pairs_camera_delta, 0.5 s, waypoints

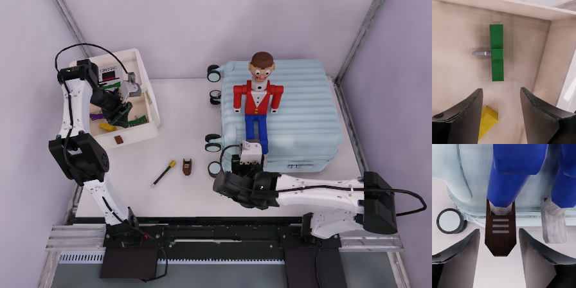R 100 68 871, 4 -58 81, 100 -1 -6, 45. L -331 -89 951, 48 27 83, 44 74 -50, 41. Camera 971, -4 -52 -85

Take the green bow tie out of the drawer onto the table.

R: grip=+1 | L: position x=+11 y=+3 z=+19 rotation rx=+1.1 ry=-0.2 rz=+0.4 grip=-1
